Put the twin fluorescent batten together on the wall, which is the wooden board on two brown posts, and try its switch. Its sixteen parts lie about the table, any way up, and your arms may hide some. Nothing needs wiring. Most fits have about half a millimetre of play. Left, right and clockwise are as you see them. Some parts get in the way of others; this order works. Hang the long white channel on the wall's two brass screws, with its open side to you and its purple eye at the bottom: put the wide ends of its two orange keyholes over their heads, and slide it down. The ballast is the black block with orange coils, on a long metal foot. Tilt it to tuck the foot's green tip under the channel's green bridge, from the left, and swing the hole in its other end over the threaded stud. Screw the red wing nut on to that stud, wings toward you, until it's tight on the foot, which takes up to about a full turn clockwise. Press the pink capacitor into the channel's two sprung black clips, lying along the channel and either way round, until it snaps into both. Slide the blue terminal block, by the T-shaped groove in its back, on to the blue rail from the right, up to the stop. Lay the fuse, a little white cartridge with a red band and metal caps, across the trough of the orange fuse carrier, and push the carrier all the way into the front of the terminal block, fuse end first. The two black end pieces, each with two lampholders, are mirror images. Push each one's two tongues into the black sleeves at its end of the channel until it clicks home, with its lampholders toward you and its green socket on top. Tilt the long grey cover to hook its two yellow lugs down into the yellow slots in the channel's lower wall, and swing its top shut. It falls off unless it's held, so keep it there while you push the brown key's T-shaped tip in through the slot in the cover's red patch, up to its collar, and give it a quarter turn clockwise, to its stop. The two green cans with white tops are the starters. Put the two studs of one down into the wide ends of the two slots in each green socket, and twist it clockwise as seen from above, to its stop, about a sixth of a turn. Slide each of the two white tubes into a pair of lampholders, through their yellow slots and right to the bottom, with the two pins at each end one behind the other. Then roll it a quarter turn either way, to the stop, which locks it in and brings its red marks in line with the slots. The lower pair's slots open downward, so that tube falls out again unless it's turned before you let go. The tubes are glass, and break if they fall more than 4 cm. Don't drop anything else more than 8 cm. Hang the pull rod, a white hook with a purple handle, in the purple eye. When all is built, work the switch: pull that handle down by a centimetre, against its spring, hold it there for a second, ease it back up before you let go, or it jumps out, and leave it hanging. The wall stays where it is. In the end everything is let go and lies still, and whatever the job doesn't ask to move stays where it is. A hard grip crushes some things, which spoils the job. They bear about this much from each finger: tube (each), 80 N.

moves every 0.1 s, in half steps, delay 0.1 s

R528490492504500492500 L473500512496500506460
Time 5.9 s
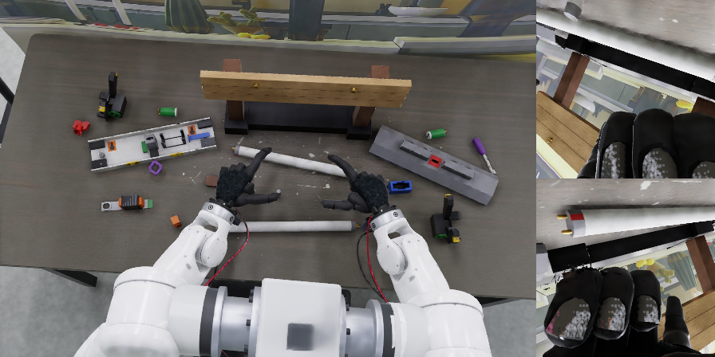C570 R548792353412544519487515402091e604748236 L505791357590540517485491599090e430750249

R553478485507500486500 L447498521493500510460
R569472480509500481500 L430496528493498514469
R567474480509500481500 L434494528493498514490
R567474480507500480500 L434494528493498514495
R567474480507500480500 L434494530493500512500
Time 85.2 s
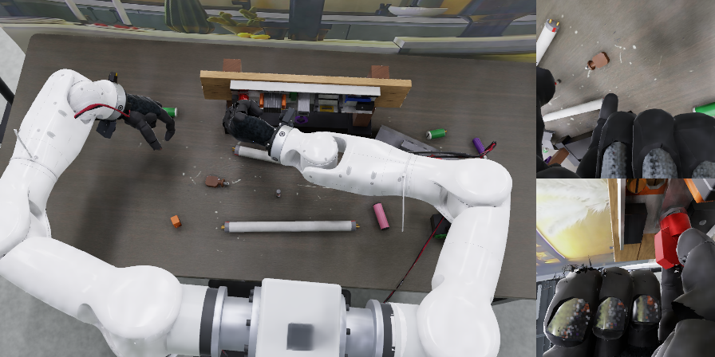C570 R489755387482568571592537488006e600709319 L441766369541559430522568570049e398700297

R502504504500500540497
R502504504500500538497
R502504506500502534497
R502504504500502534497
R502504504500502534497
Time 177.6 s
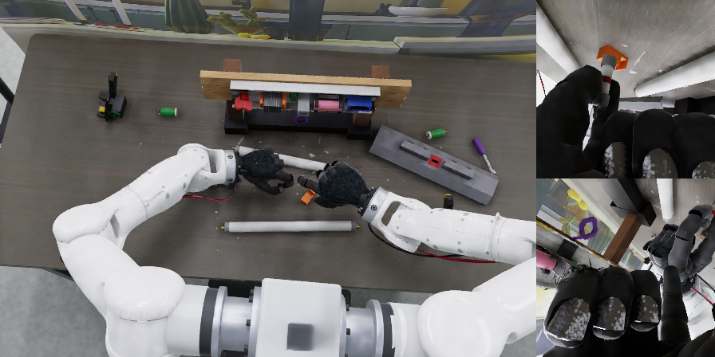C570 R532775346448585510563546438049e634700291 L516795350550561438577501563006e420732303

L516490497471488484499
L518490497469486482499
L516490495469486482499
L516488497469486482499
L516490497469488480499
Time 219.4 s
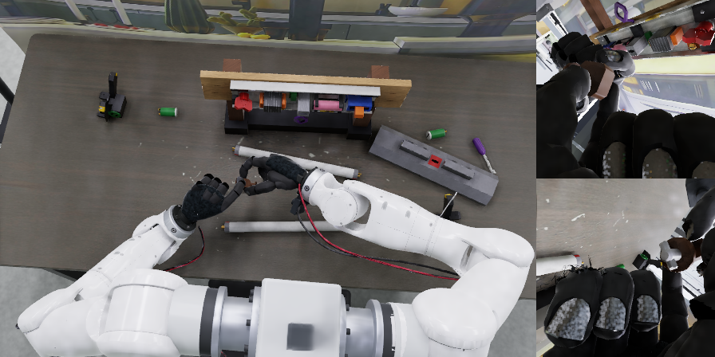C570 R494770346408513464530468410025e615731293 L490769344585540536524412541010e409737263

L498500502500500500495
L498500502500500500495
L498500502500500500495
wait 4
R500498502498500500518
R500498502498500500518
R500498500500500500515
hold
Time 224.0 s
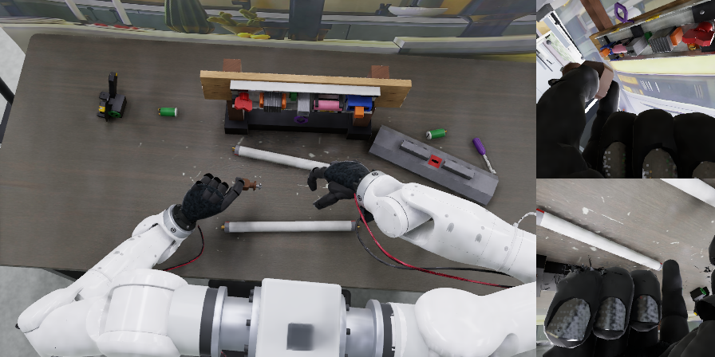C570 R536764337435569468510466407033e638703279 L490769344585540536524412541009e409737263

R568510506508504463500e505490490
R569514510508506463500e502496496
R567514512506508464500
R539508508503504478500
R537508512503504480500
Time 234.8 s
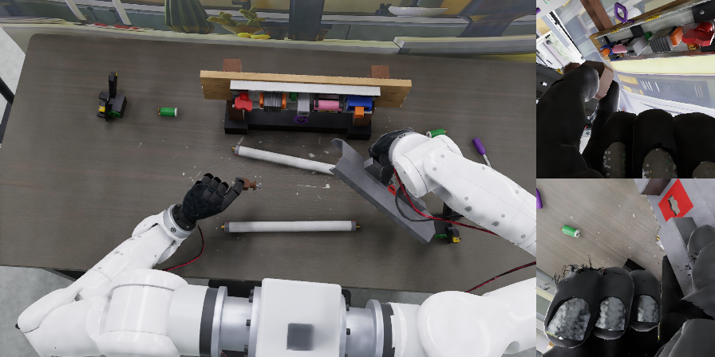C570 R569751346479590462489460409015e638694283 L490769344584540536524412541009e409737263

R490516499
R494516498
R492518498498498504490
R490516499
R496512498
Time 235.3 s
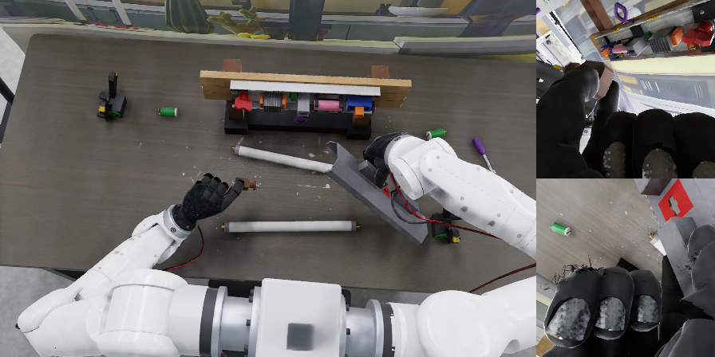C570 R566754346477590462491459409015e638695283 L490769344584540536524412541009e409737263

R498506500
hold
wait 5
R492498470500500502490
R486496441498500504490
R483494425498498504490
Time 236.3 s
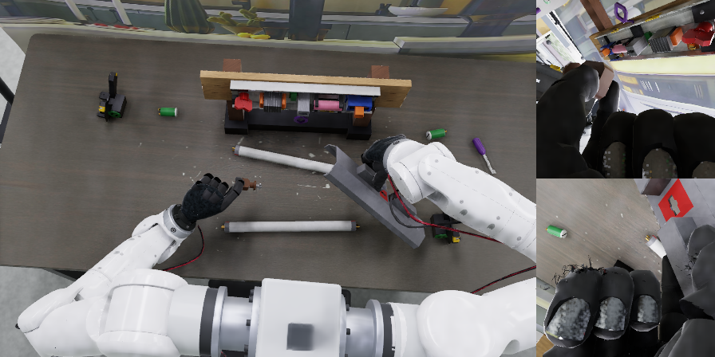C570 R565755342476589461492458409015e638696282 L490769344584540536524412541009e409737263

R489496451
R476486459499500512490
R461474456495502522490
R463472458497502520490
R457466479497504524490
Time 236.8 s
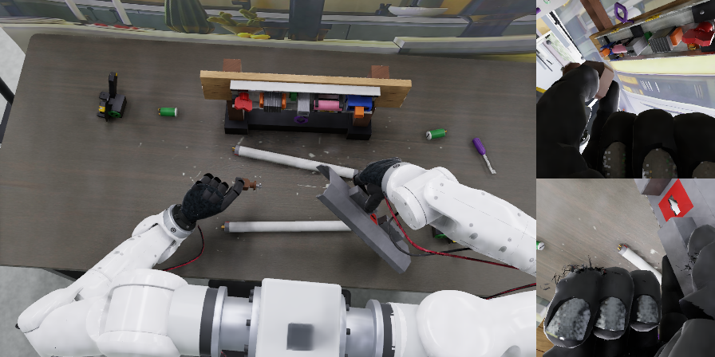C570 R558752329466585459496455411015e641694275 L490769344584540536524412541009e409737263

R443456491494504532490
R440450502496506536490
R440450506496506538490
R442452503494506536490
R442452501494506536490
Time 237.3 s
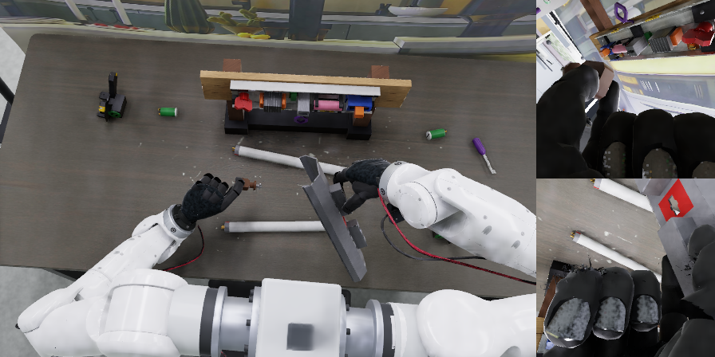C570 R543741327440567457507451413015e641694273 L490769344584540536524412541009e409737263

R438452500494506538490
R438454500494506538490
R438454500494506536490
R438454500492506537490e491532515
R438452498492506539490e489538517
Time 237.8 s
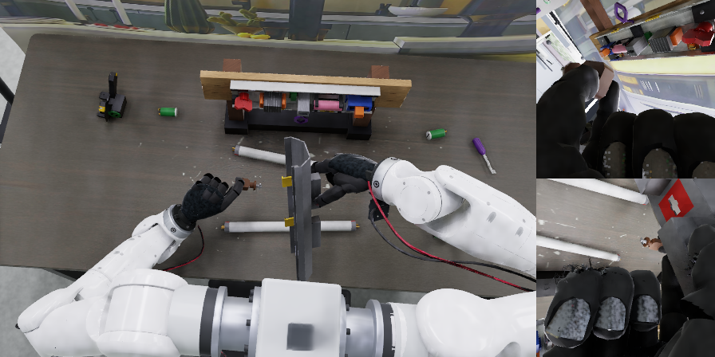C570 R526727327417537458520450416015e640698276 L490769344584540536524412541009e409737263

R438452498492506539490
R436454496494504538490
R434452494494504538490
R440454496492506539490
R444456497490506537490
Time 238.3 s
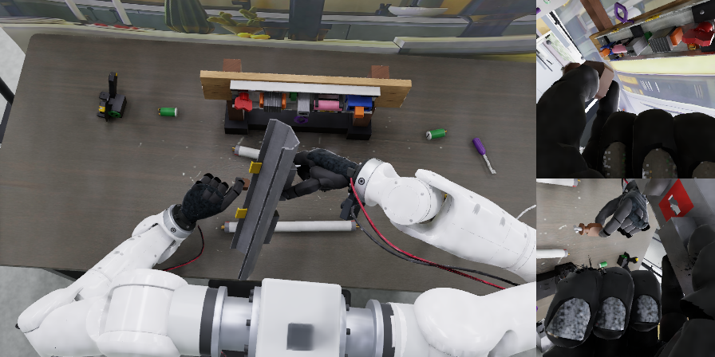C570 R510715327407504463531454417015e636708280 L490769344584540536524412541009e409737263

R458466507488512535490
R471470516486516533490
R490482527482520529490
R500488532481522525490
R512496539479524521490
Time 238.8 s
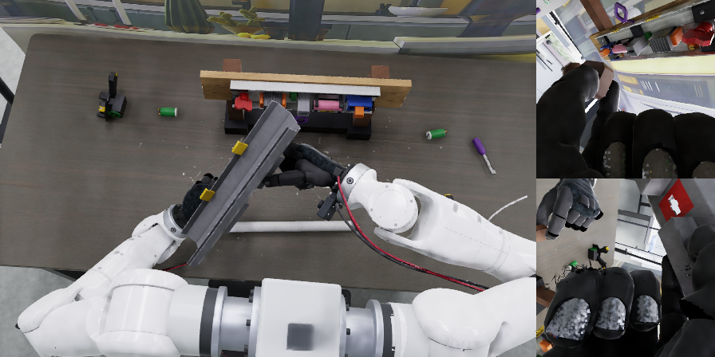C570 R504709332406477477532452418015e632717282 L490769344584540536524412541009e409737263

R516496539477524521490e489534481
R518496541479526521490e487536481
R518496541479526521490
R518498541477526521490
R518498541477526519490
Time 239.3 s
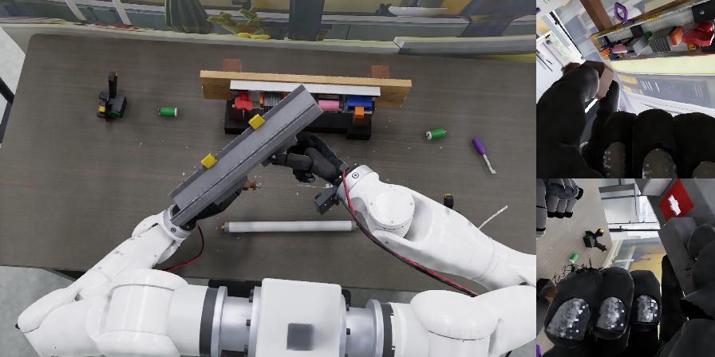C570 R508709342410458505523441423015e629725278 L490769344584540536524412541009e409737263

R522508539477526517490
R526516536477526515490
R530534532475526514490
R532542528473524512490
R535554524472522508490
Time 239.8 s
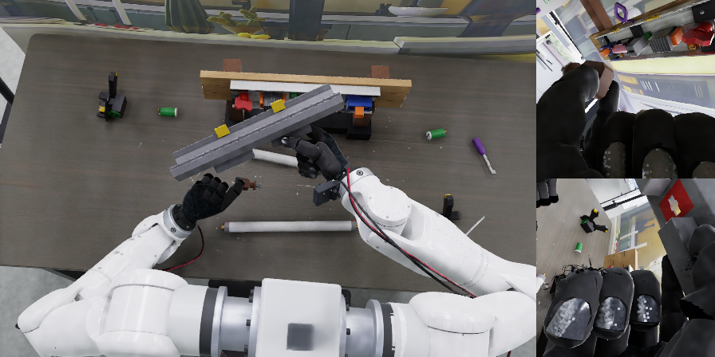C570 R516716352422452539514425435015e625732275 L490769344584540536524412541009e409737263

R537554522474522504490
R527542514480516503490e491518479
R525540515482514503490e489518481
R531552516478518503490
R529544514482516501490
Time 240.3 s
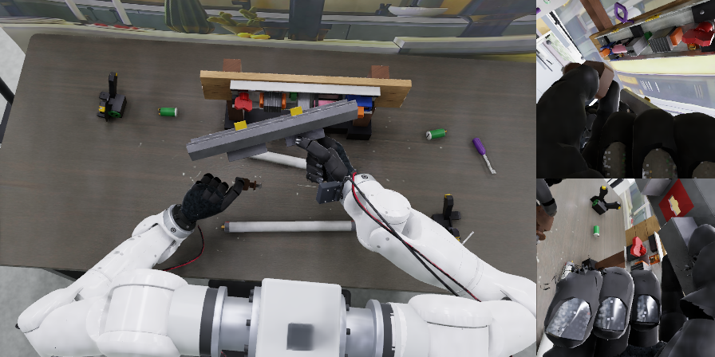C570 R523728356430459558507415448015e623735271 L490769344584540536524412541009e409737263

R527542514480514503490
R531550518476518503490
R529544516482516503490
R527542514482516503490
R529544516480516503490
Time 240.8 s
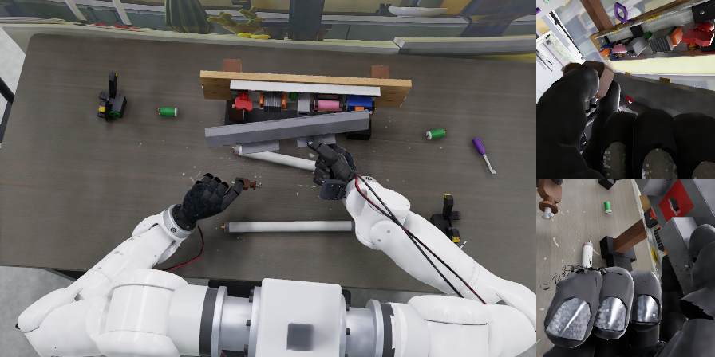C570 R530741360441471575502406466015e621738268 L490769344584540536524412541009e409737263

R525540517482514503490
R517522511490510501490
R513518509492508500490
R513518509490508503490
R515518509492508502490
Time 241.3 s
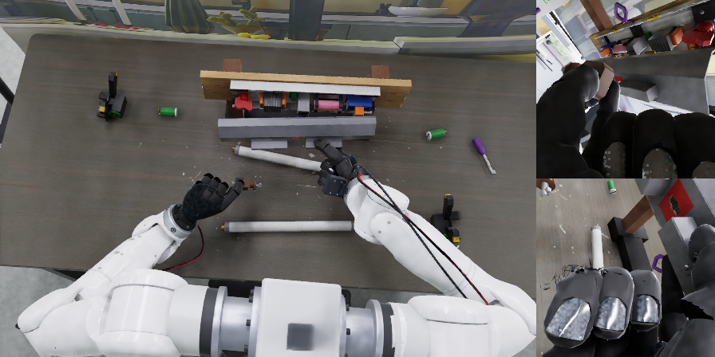C570 R535749362448480583500403477015e619739268 L490769344584540536524412541009e409737263

R512514507494506502490
R510512505494506502490
R508510508494506500490
R506508506496504500490
R506508506496504502490
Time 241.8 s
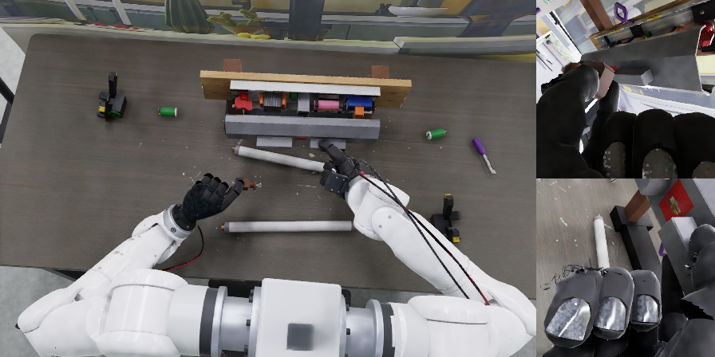C570 R537753364452485587500401483015e618740268 L490769344584540536524412541009e409737263

R506508506496504502490
R506504506
R502498504
R500496502
hold
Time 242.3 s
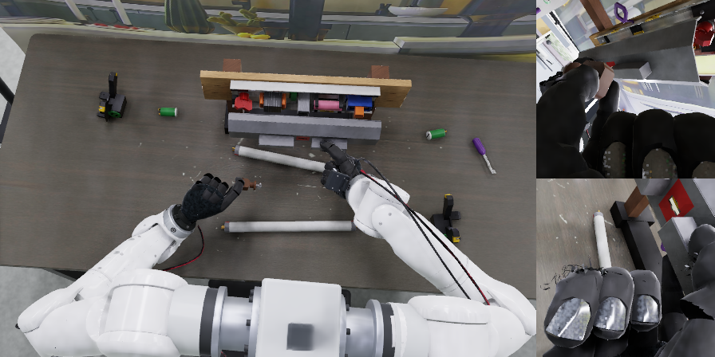C570 R538754365454487588500401485015e618741269 L490769344584540536524412541009e409737263

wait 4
R501496514
R502498526
R502498530
R502500526500498502490
R499498522
R503500514
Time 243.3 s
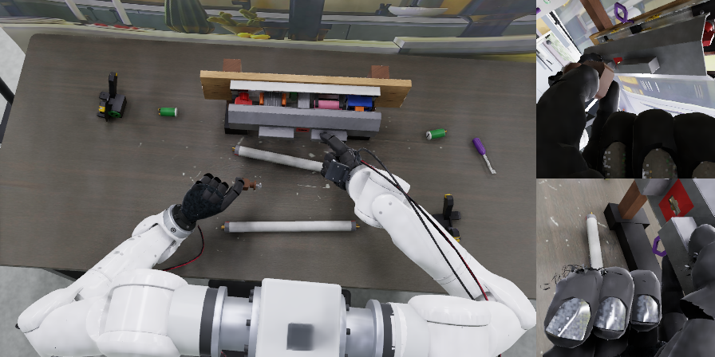C570 R538754370454486587502401485015e617741271 L490769344584540536524412541009e409737263

R501500510
R501500512
R499500516
R499500516502498500490
R501500512
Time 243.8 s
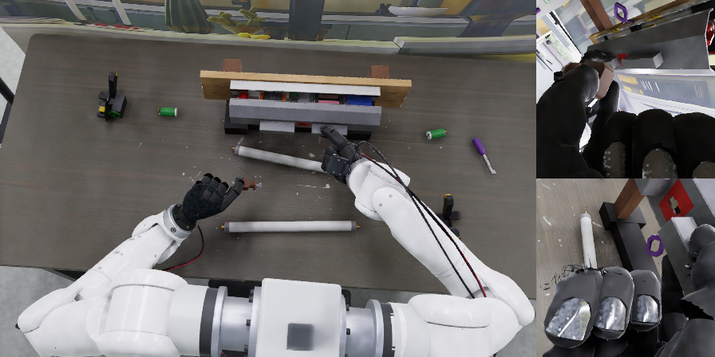C570 R538754373453486587502401485015e616741273 L490769344584540536524412541009e409737263

R500500504
hold
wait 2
R500502504
R500502508498498500490
R501502510
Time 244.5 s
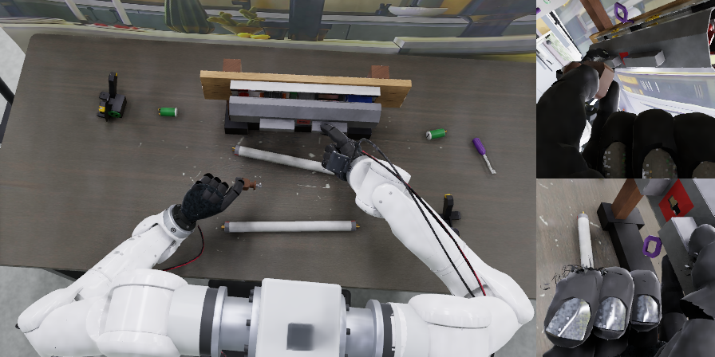C570 R538754375453485587502401484015e615741274 L490769344584540536524412541009e409737263

R501498512
R500500508498500500490
R500504506
R502508506
R500510502
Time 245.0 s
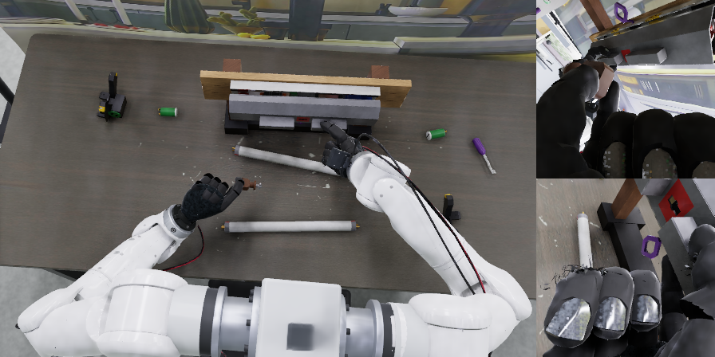C570 R539754377452487587502401486015e615741276 L490769344584540536524412541009e409737263

R500506500
R500504498
R500504500
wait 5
R500502504
R500502506
R500502506
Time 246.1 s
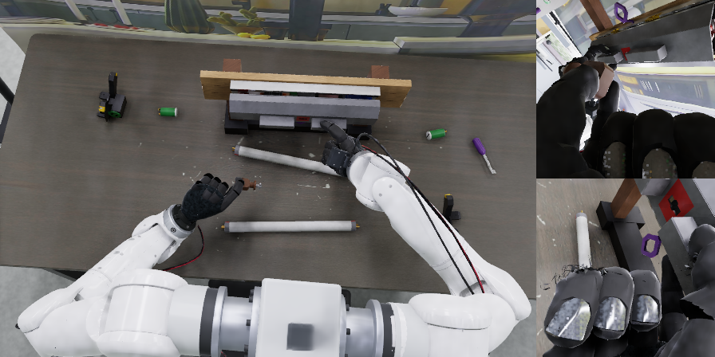C570 R539755377452487587502401486015e615741276 L490769344584540536524412541009e409737263

R500502504
hold
R500500502
R500502502
hold
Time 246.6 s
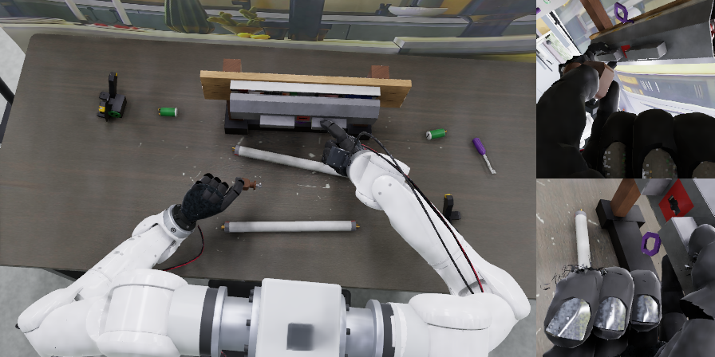C570 R539756378452487587502401486015e614741276 L490769344584540536524412541009e409737263

hold
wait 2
R500498502494500500490
R500496504490500501490
R500494506488500501490
R500494506488500501490
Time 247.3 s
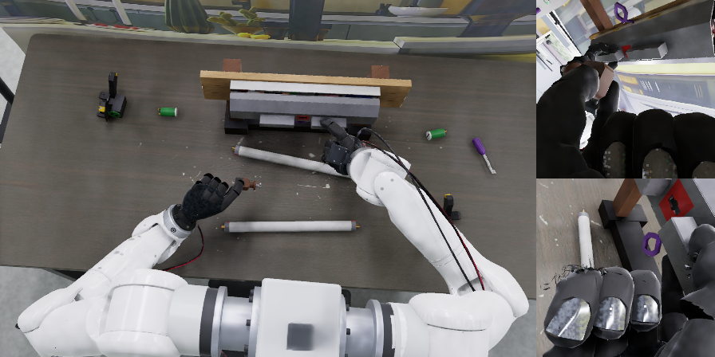C570 R539755378452491587503400491015e614741278 L490769344584540536524412541009e409737263

R500494506488500499490
R500494506488500499490
R500494506488500501490e508480528
R500494506488500501490e514474529
R500496504
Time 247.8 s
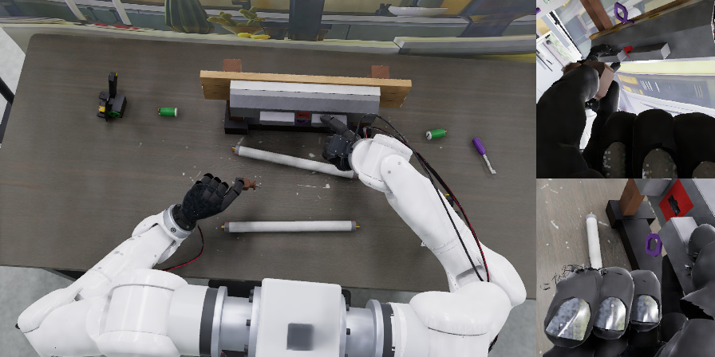C570 R539754379452500588503400502015e613739284 L490769344584540536524412541009e409737263

R500496502
hold
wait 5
L514474493511494509495
L525448488523488519495
L531446488529488520495
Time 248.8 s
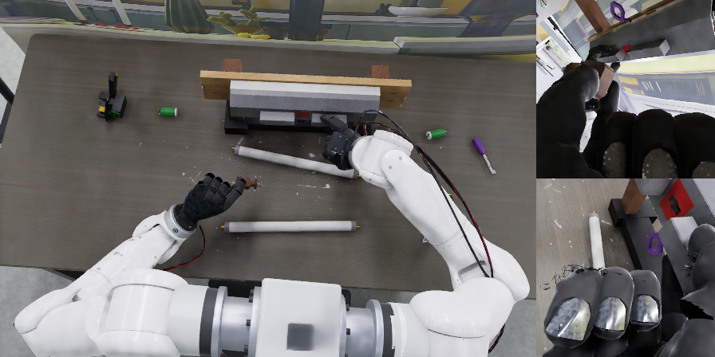C570 R539754379452502588503400504015e614738286 L491766344581542541527411537009e408736262

L528462494527488520495
L524478503527486520495
L522484507527486520495
L523488509527486520495
L525488509529488520495
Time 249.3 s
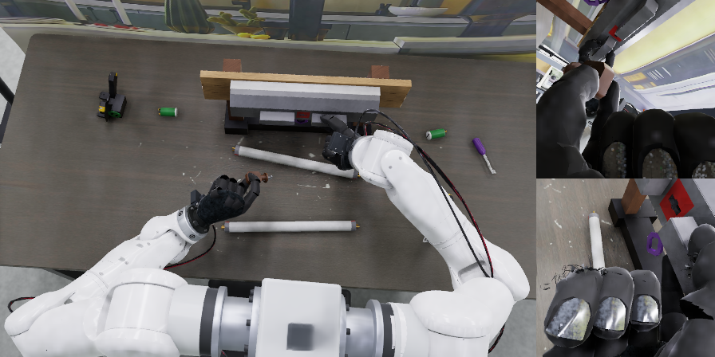C570 R539754379452502588503400504015e614738286 L498759345564543563544412517009e406733261

L525488511529488520495
L523488513527486520495
L523486511527486520495
L525486511527486520495
L525486511529486520495
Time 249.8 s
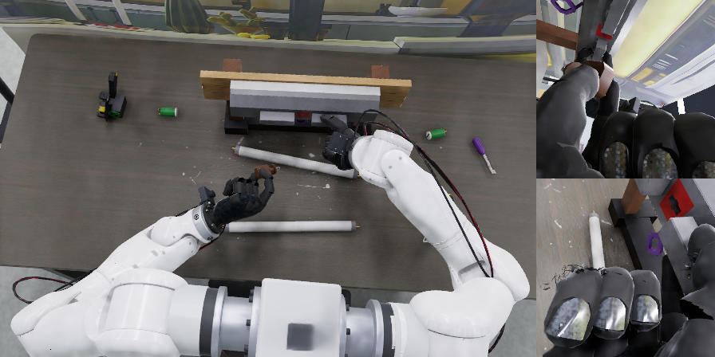C570 R539754379452502588503400504015e614738286 L504757347547536581560420501009e408736261

L523486511529486518495
L521486513527486518495
L521488513527486520495
L521490511527484520495
L521490511527484520495
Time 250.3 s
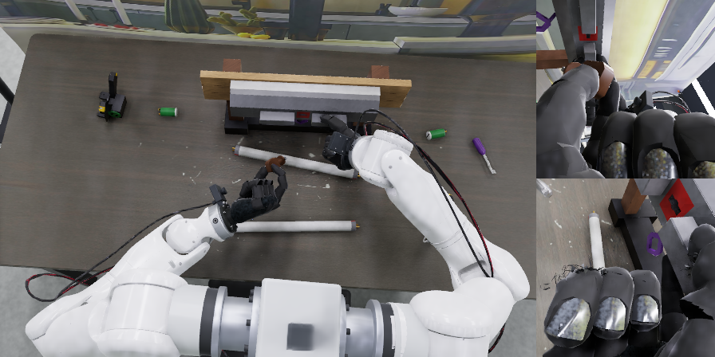C570 R539754379452502588503400504015e614738286 L510754350530520593575435490009e412740261

L523490511527486520495
L521488513527486520495
L519488515523488519495
L512492507517490511495
L518496501523494519495e444346768
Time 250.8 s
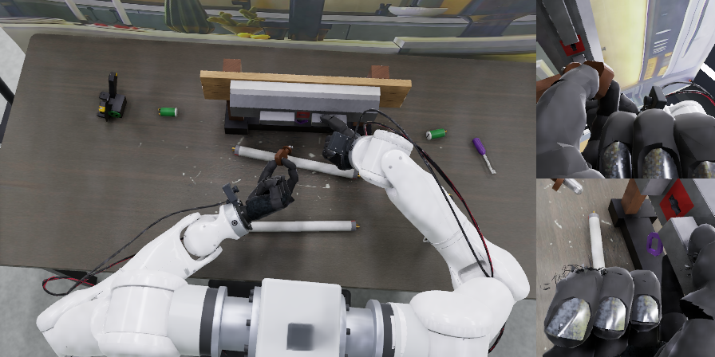C570 R539754379452502588503400504015e614738286 L514751354516505599585449489009e415739271

L522498501530490524495e520324803
L509502510538482536495e559324783
L491508521549476547495e568340736
L480506527557472555495e572358692
L478498531561472554495e571384644
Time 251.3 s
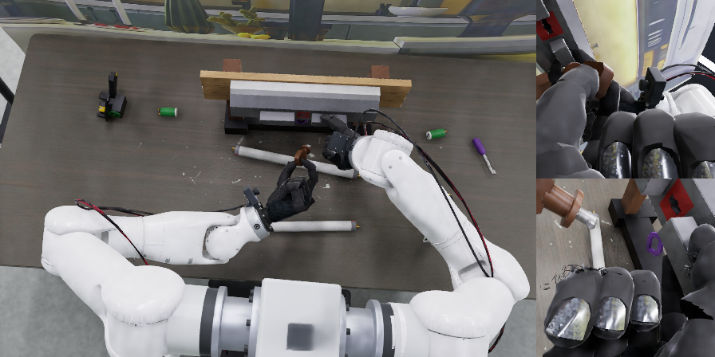C570 R539754379452502588503400504015e614738286 L523750353509494599591460489009e417724306

L492488527557478549495e564420596
L515494519540488534495
L521508517529488522495
L513514517523490517495
L509516512513494511495e544492527
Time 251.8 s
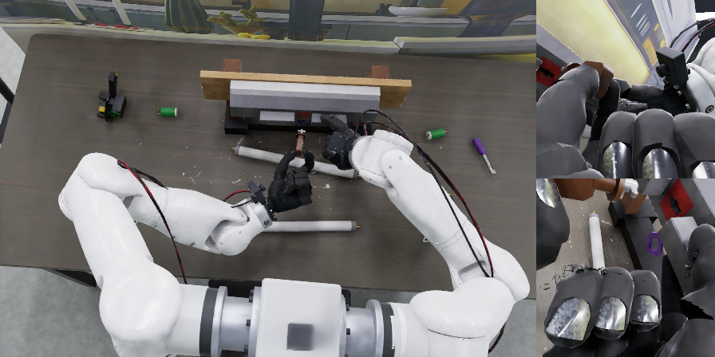C570 R539754379452502588503400504015e614738286 L524750359501459591600492496009e429713323

L507514510508496508495e546484529
L508512508510498507495
L503514510508496506495
L503514510506496506495e535492516
L504514508506496506495e541488522
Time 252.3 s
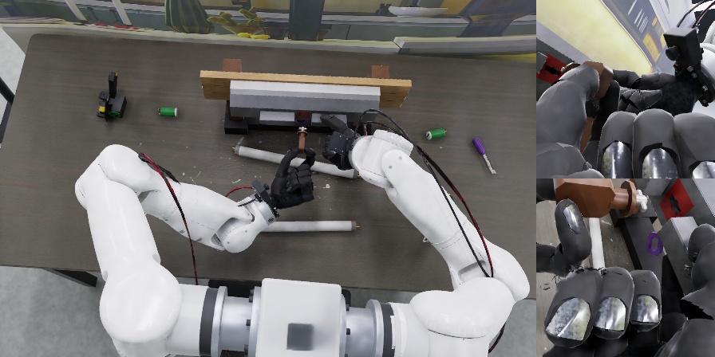C570 R539754379452502588503400504015e614738286 L525754361499454589600497499009e435712326

L506506504506500506495
hold
Le510494505
Le510496505
hold
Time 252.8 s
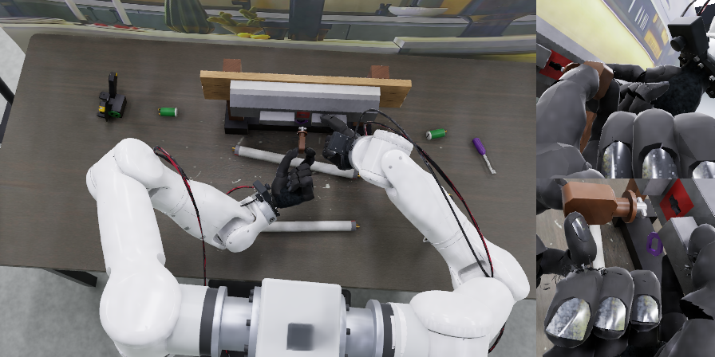C570 R539754379452502588503400504015e614738286 L525755362500452588600500500009e440711329

hold
hold
L501498510502500496495
L501498518502498494495
L503498520
L503500510e523492509
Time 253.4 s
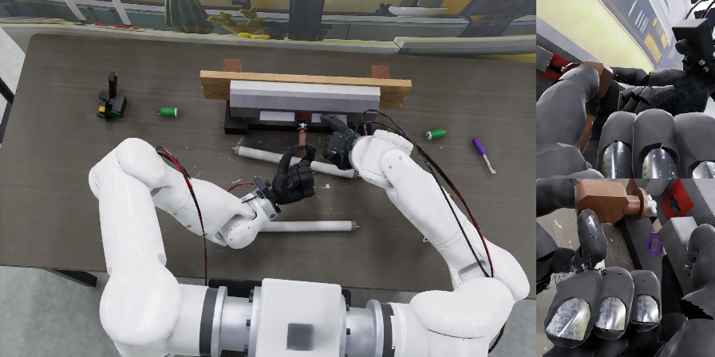C570 R539754379452502588503400504015e614738286 L526754364498451587600497501009e442711329

L501502510500498498496e525492511
L503500512500500496496
L501500516500498496496
L501498514
L503500510500498496496
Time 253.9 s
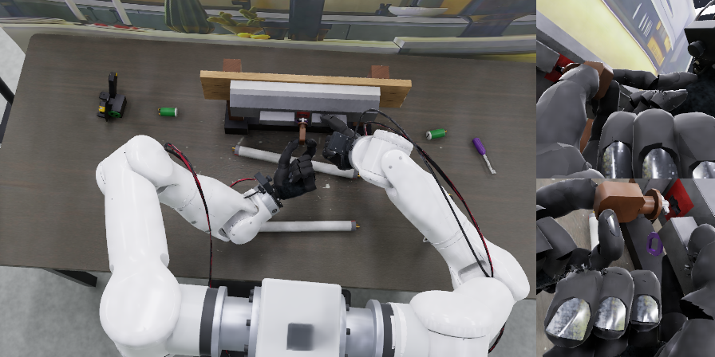C570 R539754379452502588503400504015e614738286 L526754368496451587600495502009e445710330

L502502504
hold
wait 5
L500500504
L498500508
L501498510
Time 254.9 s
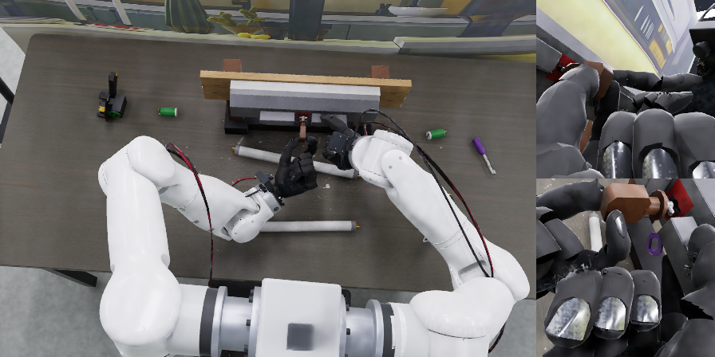C570 R539754379452502588503400504015e614738286 L526755369494451587600493503009e446711330

L501498510
L501498510
L501498512
L501498512
L501498512
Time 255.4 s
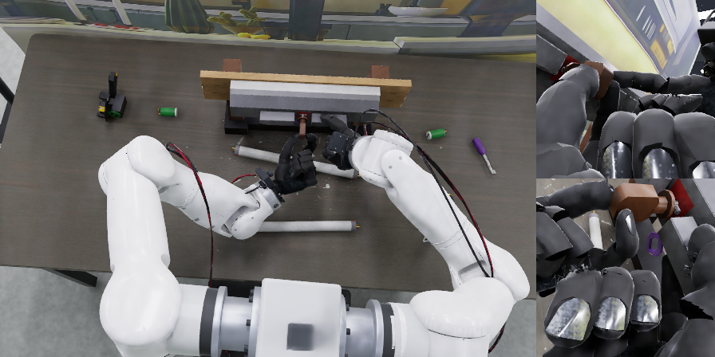C570 R539754379452502588503400504015e614738286 L526755371494451587600493502009e446710331

L501498512
L501498512e510494505
L501498510e512494505
L501498510500498500496
L500500506
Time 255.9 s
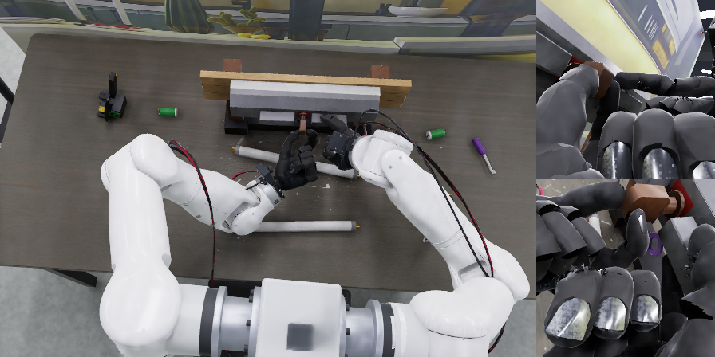C570 R539754379452502588503400504015e614738286 L526755373494452587600493503009e447709331

L498500506
L500500500
hold
hold
hold
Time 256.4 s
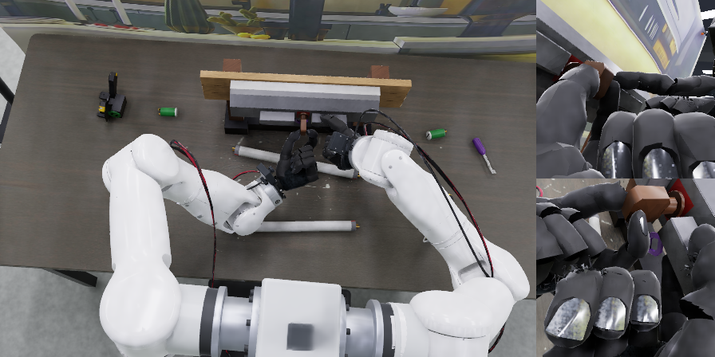C570 R539754379452502588503400504015e614738286 L527755373494452587600493503008e447708331

hold
L498500504497502514496
L496500506494502528496
L496498504496500536496
L496496504500500540496
L494496504502500538496
L494496504502500536496
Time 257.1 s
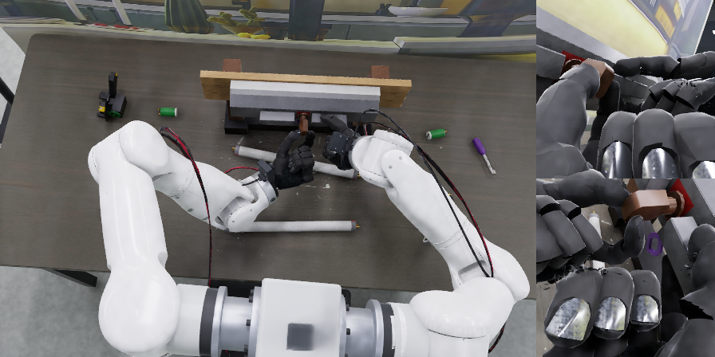C570 R539754379452502588503400504015e614738286 L526755373507454588598520503008e444698333

L496496504502500536496
L496496504502500536496
L496496504502500534496
L496496504502500534496
L496496504502500536496
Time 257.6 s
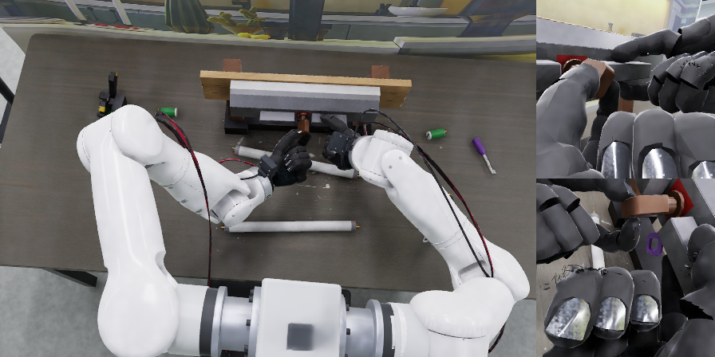C570 R539754379452502588503400504015e614738286 L526755373521457588587549503008e445685334

L496496504502500536496
L496496504502500536496
L496494504502500536496
L496494504502500536496
L496494504502500536496
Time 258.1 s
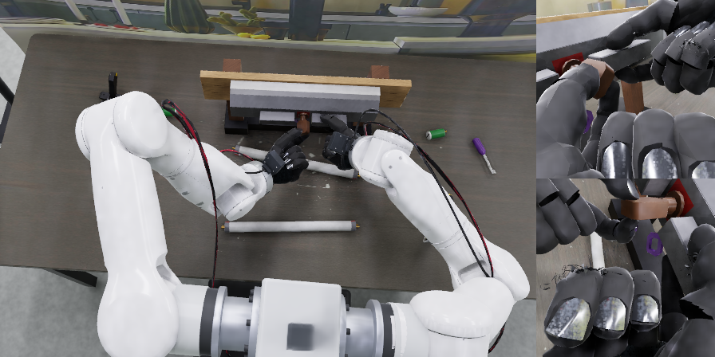C570 R539754379452502588503400504015e614738286 L526755373534465587568573503008e450671333

L496496504504500536496
L498496504504500534496
L498494504502500534496
L496494504502500536496
L498494504502500536496
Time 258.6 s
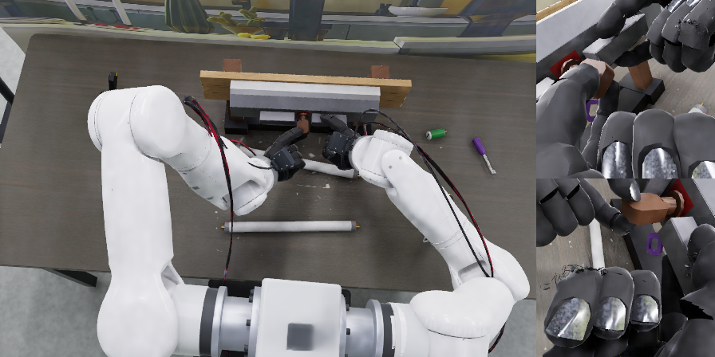C570 R539754379452502588503400504014e614738286 L525755373543476587542591504008e459658329

L498494504504500536496
L498494504504500536496
L498494504502500536496
L498492504502500536496
L500492504504500538496
